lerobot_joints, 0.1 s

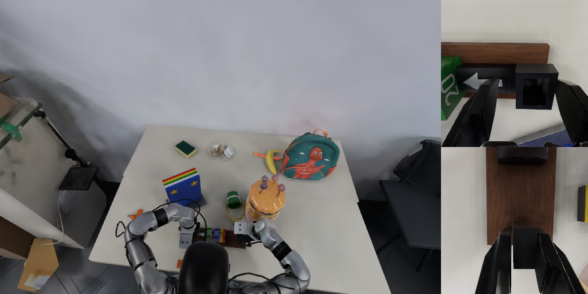R joints -47 -65 39 -12 13 36 67, 254 -135 31, 0 42 -91, 100 -1 0, 14. L joints -95 54 -90 3 10 -39 -67, 251 92 40, -4 -2 -100, 1 100 -2, 49. Camera -78 -38 1030, 64 3 -77, 8 -100 3
{"right_j1.pos": -47.2, "right_j2.pos": -64.6, "right_j3.pos": 38.7, "right_j4.pos": -12.5, "right_j5.pos": 13.0, "right_j6.pos": 35.6, "right_j7.pos": 67.3, "right_grip.pos": 17, "left_j1.pos": -94.8, "left_j2.pos": 54.1, "left_j3.pos": -90.3, "left_j4.pos": 3.2, "left_j5.pos": 10.0, "left_j6.pos": -38.6, "left_j7.pos": -67.4, "left_grip.pos": 60}

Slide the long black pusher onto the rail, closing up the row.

{"right_j1.pos": -47.2, "right_j2.pos": -64.6, "right_j3.pos": 38.7, "right_j4.pos": -12.5, "right_j5.pos": 13.0, "right_j6.pos": 35.6, "right_j7.pos": 67.3, "right_grip.pos": 0, "left_j1.pos": -99.4, "left_j2.pos": 58.3, "left_j3.pos": -90.2, "left_j4.pos": 1.1, "left_j5.pos": 4.3, "left_j6.pos": -39.0, "left_j7.pos": -72.2, "left_grip.pos": 62}
